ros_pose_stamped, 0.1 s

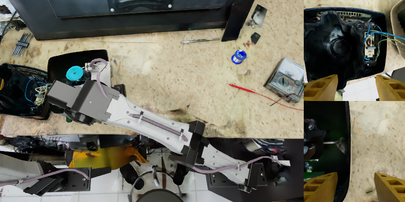R 276 122 168, 58 -4 -82, 4 -100 8, 49. L 305 492 180, 18 -21 -96, -23 -96 17, 50. Camera 56 1 735, 31 -2 -95, -2 -100 1
right_pose: {position: {x: 0.2757, y: 0.1216, z: 0.1682}, orientation: {x: 0.952, y: 0.032, z: 0.301, w: 0.031}}
right_gripper: {position: 0.0494}
left_pose: {position: {x: 0.3045, y: 0.4921, z: 0.1805}, orientation: {x: 0.984, y: -0.107, z: 0.104, w: 0.098}}
left_gripper: {position: 0.0502}

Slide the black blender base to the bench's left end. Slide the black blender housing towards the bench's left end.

right_pose: {position: {x: 0.2585, y: 0.1147, z: 0.2147}, orientation: {x: 0.947, y: 0.000, z: 0.322, w: 0.005}}
right_gripper: {position: 0.0497}
left_pose: {position: {x: 0.3074, y: 0.4901, z: 0.2196}, orientation: {x: 0.975, y: -0.119, z: 0.159, w: 0.104}}
left_gripper: {position: 0.0504}
